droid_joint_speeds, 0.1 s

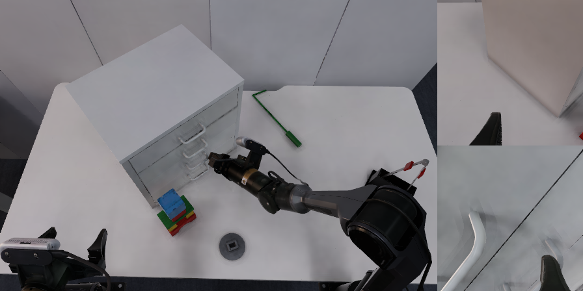R joints 43 106 -46 8 -28 46, 350 10 157, 65 59 -48, 9 -69 -72, 35. L joints 1 1 -28 -4 62 3, 113 295 293, 86 -4 -51, -4 -100 1, 99. Camera -11 6 892, 48 0 -88, -1 -100 -1

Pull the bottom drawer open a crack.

[-0.04, 0.19, 0.01, -0.34, -0.12, 0.94, 0.64, 0.00, 0.00, 0.00, 0.00, 0.00, 0.00, 0.00]
